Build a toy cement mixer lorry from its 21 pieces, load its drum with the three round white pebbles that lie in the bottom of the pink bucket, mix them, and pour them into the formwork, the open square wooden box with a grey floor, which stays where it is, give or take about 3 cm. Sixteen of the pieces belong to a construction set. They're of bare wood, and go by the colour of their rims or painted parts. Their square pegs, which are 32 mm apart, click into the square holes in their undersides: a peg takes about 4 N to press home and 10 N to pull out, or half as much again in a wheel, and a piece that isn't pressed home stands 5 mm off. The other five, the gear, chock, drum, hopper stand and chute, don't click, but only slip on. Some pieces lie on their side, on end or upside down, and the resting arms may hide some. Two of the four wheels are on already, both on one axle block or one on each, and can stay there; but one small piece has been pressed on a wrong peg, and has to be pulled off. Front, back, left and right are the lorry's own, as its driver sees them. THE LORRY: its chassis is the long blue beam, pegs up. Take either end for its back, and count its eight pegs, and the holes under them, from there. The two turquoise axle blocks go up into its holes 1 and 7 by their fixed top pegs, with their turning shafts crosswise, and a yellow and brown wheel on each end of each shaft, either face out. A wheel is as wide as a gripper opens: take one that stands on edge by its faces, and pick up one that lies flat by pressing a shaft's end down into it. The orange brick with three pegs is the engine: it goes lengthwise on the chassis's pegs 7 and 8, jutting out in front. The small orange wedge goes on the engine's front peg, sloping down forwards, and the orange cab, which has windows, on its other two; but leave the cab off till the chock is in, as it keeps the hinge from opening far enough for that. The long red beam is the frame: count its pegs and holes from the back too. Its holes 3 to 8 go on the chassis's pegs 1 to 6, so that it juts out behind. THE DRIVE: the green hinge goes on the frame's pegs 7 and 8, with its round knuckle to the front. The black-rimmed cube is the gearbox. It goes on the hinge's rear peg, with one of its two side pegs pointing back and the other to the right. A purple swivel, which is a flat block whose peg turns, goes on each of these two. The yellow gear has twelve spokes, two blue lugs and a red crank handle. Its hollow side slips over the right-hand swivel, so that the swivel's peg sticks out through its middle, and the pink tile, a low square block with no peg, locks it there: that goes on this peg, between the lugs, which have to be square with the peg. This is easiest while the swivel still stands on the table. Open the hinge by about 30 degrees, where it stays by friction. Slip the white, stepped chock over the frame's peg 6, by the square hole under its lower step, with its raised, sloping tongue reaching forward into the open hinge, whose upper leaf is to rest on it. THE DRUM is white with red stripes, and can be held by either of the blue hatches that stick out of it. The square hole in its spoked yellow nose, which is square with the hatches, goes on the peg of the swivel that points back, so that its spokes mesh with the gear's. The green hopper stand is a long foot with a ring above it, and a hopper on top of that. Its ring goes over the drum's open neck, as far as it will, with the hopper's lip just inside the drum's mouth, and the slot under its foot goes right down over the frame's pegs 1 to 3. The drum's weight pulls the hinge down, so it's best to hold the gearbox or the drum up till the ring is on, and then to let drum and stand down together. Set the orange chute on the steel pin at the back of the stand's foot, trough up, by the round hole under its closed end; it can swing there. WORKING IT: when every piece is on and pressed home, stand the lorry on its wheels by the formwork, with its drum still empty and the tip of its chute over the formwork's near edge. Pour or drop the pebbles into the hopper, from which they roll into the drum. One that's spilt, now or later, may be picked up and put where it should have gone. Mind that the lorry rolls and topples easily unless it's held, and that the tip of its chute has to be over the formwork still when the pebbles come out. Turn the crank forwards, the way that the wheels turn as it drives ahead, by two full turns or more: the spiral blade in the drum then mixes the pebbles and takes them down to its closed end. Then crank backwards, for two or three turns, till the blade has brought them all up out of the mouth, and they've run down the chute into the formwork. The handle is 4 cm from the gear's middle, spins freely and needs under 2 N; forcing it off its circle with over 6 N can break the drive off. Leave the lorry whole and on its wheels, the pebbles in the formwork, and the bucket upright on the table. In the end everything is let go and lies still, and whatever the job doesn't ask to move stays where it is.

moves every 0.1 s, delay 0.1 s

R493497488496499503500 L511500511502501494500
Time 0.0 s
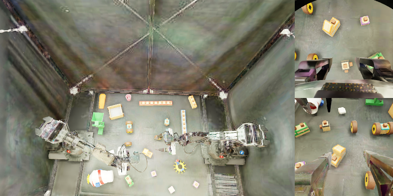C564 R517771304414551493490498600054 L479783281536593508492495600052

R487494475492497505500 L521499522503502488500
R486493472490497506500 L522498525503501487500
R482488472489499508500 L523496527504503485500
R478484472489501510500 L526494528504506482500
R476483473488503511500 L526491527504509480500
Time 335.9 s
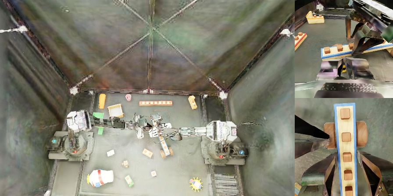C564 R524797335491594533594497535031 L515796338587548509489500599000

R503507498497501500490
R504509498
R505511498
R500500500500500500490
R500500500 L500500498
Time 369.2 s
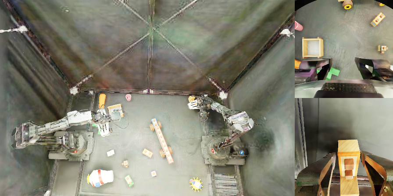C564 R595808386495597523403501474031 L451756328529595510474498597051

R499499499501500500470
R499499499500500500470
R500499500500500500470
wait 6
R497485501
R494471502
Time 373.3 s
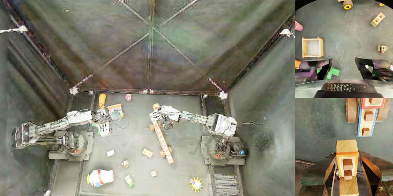C564 R524784356495597523406503465031 L451756328529595510474498597051

R480494485
R485499490
R489503493
R490504493502500502490
R492502495
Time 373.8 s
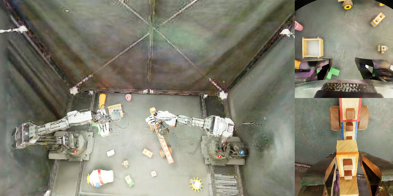C564 R519784349494597523406503465031 L451756328529595510474498597051

R495505497
R499508500
R501510500
R500509499
R500509499
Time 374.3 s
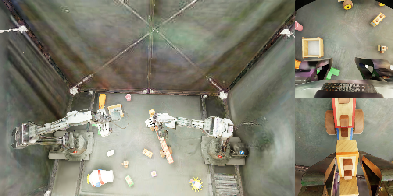C564 R518786348493597524407503464031 L451756328529595510474498597051

R500509499
R500506500
R499503502
R499501502
R499501502
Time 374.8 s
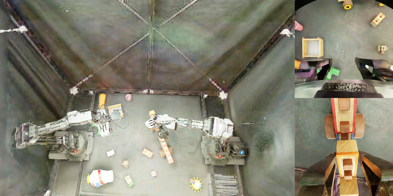C564 R519788347494597524407503464031 L451756328529595510474498597051

R498501502
R499501502
R499501502
R499500502
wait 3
R499499502
R501499501498501500490
R502500499496502500490
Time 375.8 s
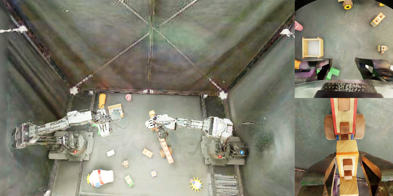C564 R519789347494597524407503464031 L451756328529595510474498597051

R502501499497502500490
R502502499
hold
R501501498
R501501498
R502501499
R502501499
R502501499
R502501499
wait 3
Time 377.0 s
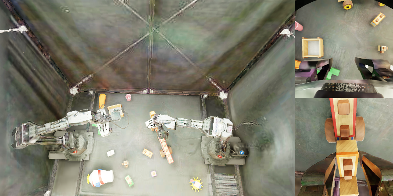C564 R519790346494597522406502466031 L451756328529595510474498597051

hold
hold
R500500499
R500501499
R501501498
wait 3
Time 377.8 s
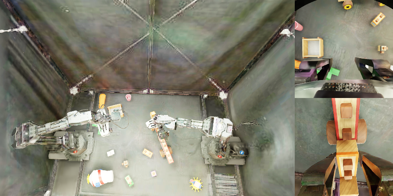C564 R520791346495598521406503466031 L451756328529595510474498597051

R499498500
R499498500
R499498500
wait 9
R500502500
R501504501
R501505500
R501505500
R501504500
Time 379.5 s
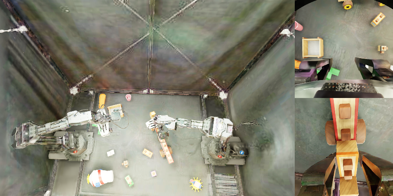C564 R520791346494597522406501466031 L451756328529595510474498597051

R501504500
R501504500
R501503500
R501503500
R501503500
R501503500
R501503500
R501503500
R501502500
R501502500
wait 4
R500502500
R500504500
R500506500
R500506500
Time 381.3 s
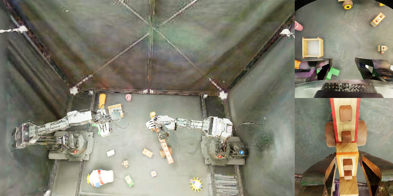C564 R520793346494597522406502466031 L451756328529595510474498597051

R502508499
R503510497499501498490
R504512496498501497490
R505514495497501496490
R506514495497500496490
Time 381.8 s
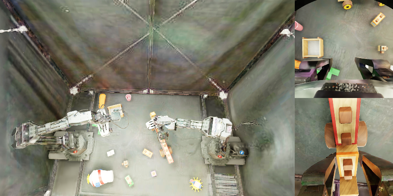C564 R520794346494597522406502467031 L451756328529595510474498597051

R507516495497501496490
R507518495497501495490
R508519494497500495490
R508519495497501495490
R510522494496501494490
R511524494496501494490
R511524494496501494490
R500500500500500500490
R500500500
R501503499
R502504499
R502503499
R502503499
R501503499499500499515 L511504491500507500500
R500502499499500499515 L522509482500514501500
R501502499499500499513 L521508482500513500500
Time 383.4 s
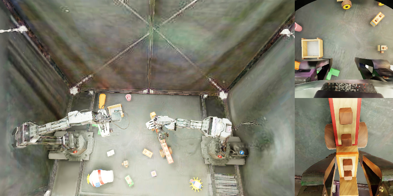C564 R520794345495598521406502467037 L452757326529595509478498597051

R499500499 L523507479499514500500
L525509476499516500500
L520507479500514500500
R499491498 L520508476500515500500
R500483497 L521510473500516500500
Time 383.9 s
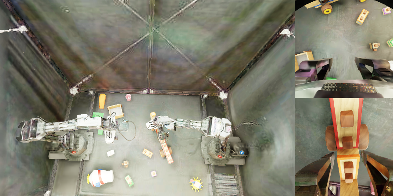C564 R521795345496598520406503467044 L462762317528596501501498600051

R498481497 L518508475500514500500
R495474496501499503500 L518509472499514500500
R495470495501499504500 L519511470499515500500
R495472496501499504500 L516510472500514499500
R495472496501499504500 L515510469500515499500
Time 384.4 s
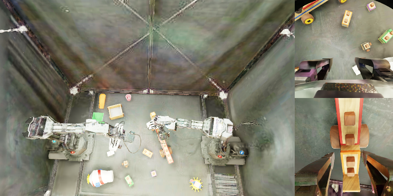C564 R522790344498598520405505468044 L469767304526596495524499597051

R496471496501499503500 L515511467500516500500
R496472495501499503500 L513510469499514500500
R495479497501498503500 L511511468499514500500
R495485498501498503500 L511512465499515499500
R495487499501499503500 L509512467500514499500
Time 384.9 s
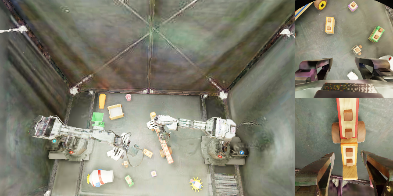C564 R522785342498598520405505468044 L474774291523597489544500590051

R495487500501499504500 L508512465500514499500
R495488499501499504500 L506513464499515499500
R494488500501499504500 L506512464499515499500
R496492500 L504513464499514499500
R497494500 L502514463499514499500
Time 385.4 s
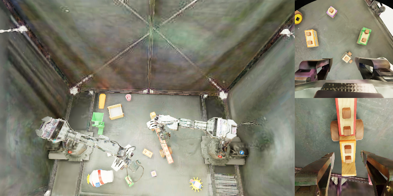C564 R522782342496598521405503467044 L476781276519597484563500578051

R499497499 L501514463499514500500
L499514464499514499500
L499514469500512499500
L499511473499510499500
L499508477499508499500
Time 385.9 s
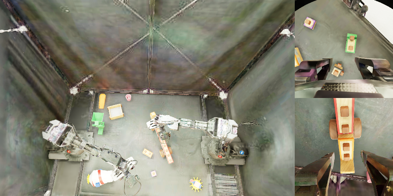C564 R521781342495598521406502467044 L476788264515597481576500565051

L500503486499505499500
L501503490499503499500
L502505491
L501506492
L501504492499502499500
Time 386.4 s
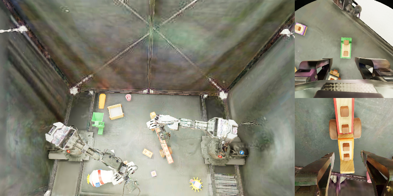C564 R521781342495598521406502467044 L475793259514597481579501561051

L500504493
L500504494499502499500
L500504493
L499503494500502499500
L498501496
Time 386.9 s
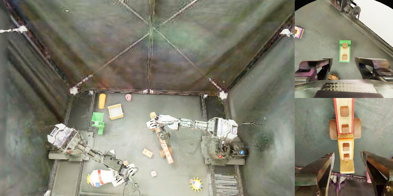C564 R521781342495598521406502467044 L476796256514597480580501559051

L498500498
L498499499
L499498499
L498498499
L499498499
L499498499
L499498500
hold
L500498500
L501497500
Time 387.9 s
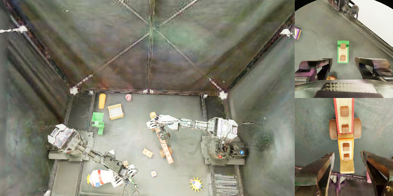C564 R521781342495598521406502467044 L475796256514597480581501559051

L501498500
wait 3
L501502499
L501505498
L502508498
L501510499
L500512499
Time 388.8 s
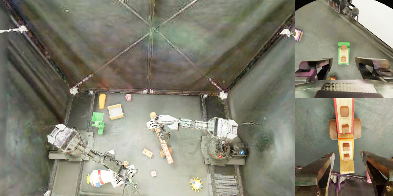C564 R521781342495598521406502467044 L476796255516597479581499559051

L499514499
L499516499
L499515499
L498515499
L499515499
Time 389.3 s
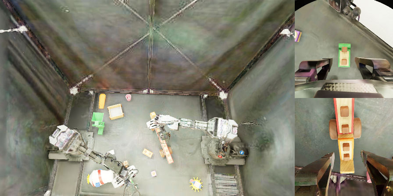C564 R521781342495598521406502467044 L477799255516596479581499559051

L498515498
L498515498
L498515498
L499516499
L499515499
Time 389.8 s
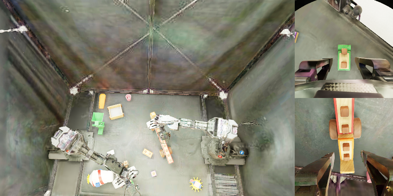C564 R521781342495598521406502467044 L478803254516597479581499559051

L499514499
L499514499
L499514499
L500514498
L500513498
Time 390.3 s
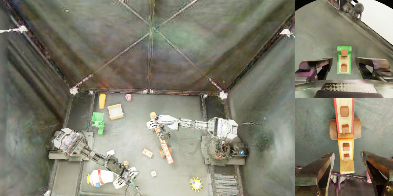C564 R521781342495598521406502467044 L478806253516597480581499559051

L500510498
L499507498
L500505499
L500505500
L500505500
L500505500
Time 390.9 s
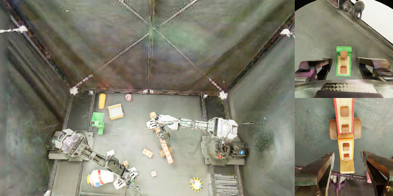C564 R521781342495598521406502467044 L478807253515597480581500559051

L500504500
hold
hold
hold
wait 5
L500500500499500500460
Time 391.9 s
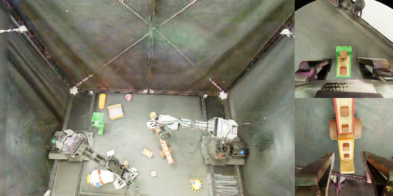C564 R521781342495598521406502467044 L478809253514597480581500559051

L500500500499500500460
L501500500499500500462
L500501501500500500470
L500500502500500500470
L500500501500500500470
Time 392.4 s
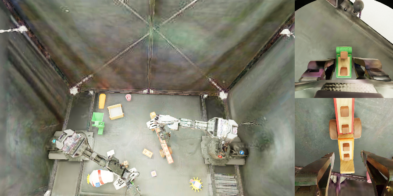C564 R521781342495598521406502467044 L478808252515597479581500558031

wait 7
R506495497499508502500 L501487503500498500490
R511489494498515504500 L502472506500497500490
R515484492497519506500 L508466516500492500490
R515483491496519506500 L515467524500487499490
R514485491496518506500 L518474533500484498490
R514488491496516506500 L518479536500482498490
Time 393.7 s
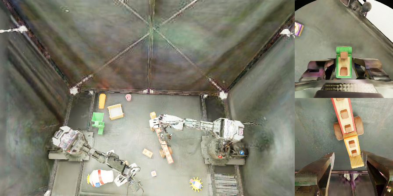C564 R526776340492598520401494490044 L479801259514597482575501566031

R511492493497513504500 L515484530499485499490
R511492493497513504500 L513486531499485499490
R512491492497515504500 L513485533499484498490
R511493493497513504500 L511486529499485498490
R511493493496513504505 L509486532500485498490
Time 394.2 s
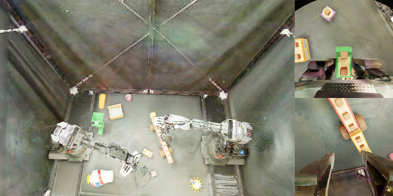C564 R532770337489598518402486514044 L486796276519597486555501584031

R511492492496514504505 L507486535500484499490
R510494493496513504500 L505488531500486499490
R511495492496513504500 L504490533500485499490
R512494492496515504500 L503491536500483499490
R510495493496513503500 L503492532500485499490
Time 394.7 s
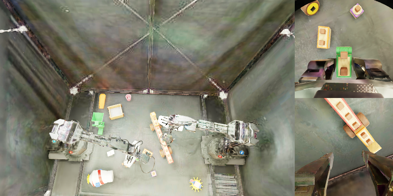C564 R536767334486598516407481532048 L488793289522597491537500593031

R510496493496513503500 L503500532500485500490
R511496493496514504500 L503508533500485499490
R510496492496513503500 L503511532500486499490
R511496492495514503500 L502519531500486500490
R513496491495515504500 L501526529500486501490
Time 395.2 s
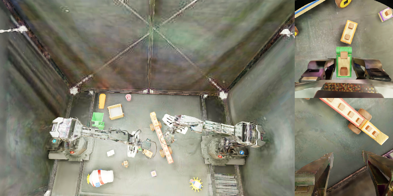C564 R541763331483597515417478551048 L490794304525597496515500599031

R510497493496512503500 L500523522500489501490
R511498492495514503505 L499525514500493501490
R514498490494517504505 L499528508500496500490
R516497489493519505500 L499521503
R516496489493519505500 L499511500
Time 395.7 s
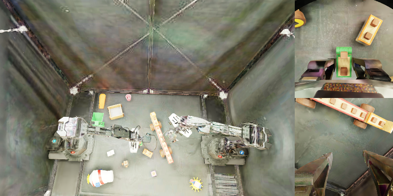C564 R548760327480597513435477573051 L490805312526597499503500600031

R515498489493519504500 L498505500
R515499489493519504500 L498503500
R509501492494513502500 L498503500
R508501493495511502500 L499502499
R508502493495512502500 L499502499
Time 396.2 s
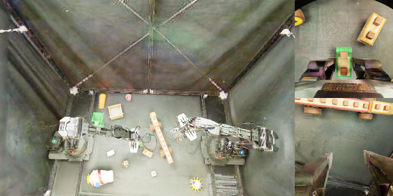C564 R554757323476596511455479587051 L490806312526597499502500600031

R508502493495512502500
R504504495496507500500
R503504495496506500500
R504504496496507500500
R505504495496509500500
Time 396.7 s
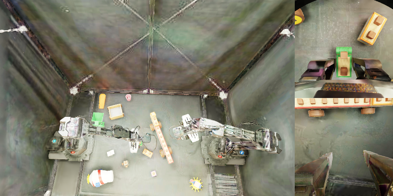C564 R558756321474596509469483593051 L490806312525597499502500600031

R505503495496509501500
R504503495496508501500
R501504496497505500500
R499505498498502499500
R498505499
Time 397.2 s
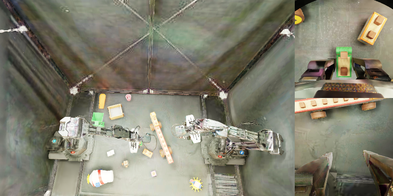C564 R560756320472596509478485596051 L490806312525597499502500600031

R497505499
R498505499
R497505499
R497505500
R498504500
R499502499
R500502499
hold
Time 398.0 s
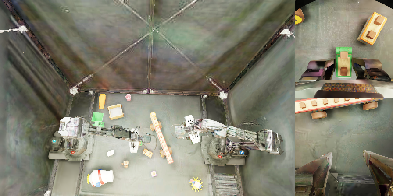C564 R560757320474596508479486597051 L490806312525597499502500600031

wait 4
L500502499
L500503499
L500505499
L501505499
L500506499
L500506498
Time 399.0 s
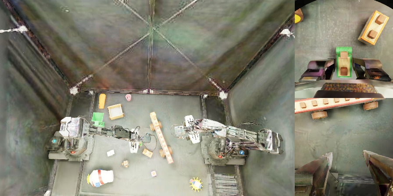C564 R560757319474596508479486597051 L490808312525597500501500600031

L500506498
L500500500
L500500500
L499500500
L499499500
L499498500
L499497500
L499497500
L499498500500500500514
L499497500500500500514
L499497500500500500513
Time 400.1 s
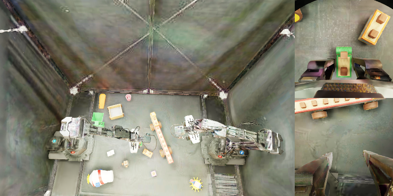C564 R560757319474596508479486597051 L490809312524597499501500600042

L500497500
L502497500
L502497500
L502498500
L502498500
hold
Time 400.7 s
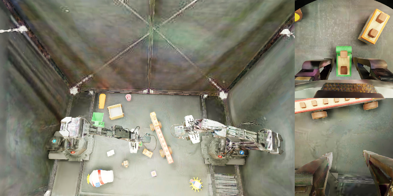C564 R560757319474596508479486597051 L490808312525597499501500600044

L497488502
L494477503
L492471502
L493469502
R485497501499501498500 L491470502500499500500
R471494503498503497500 L491469502
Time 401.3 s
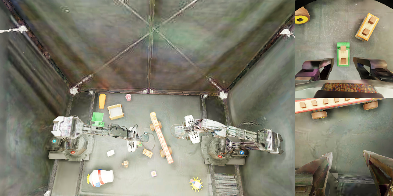C564 R559758319475596508479487597051 L487798312525597499501500600044

R461490503497503498500 L490471503
R459491503498503498500 L487469502
R458492502498503498500 L483467501501499499500
R458494502498503498500 L480465500
R471494501 L486478500
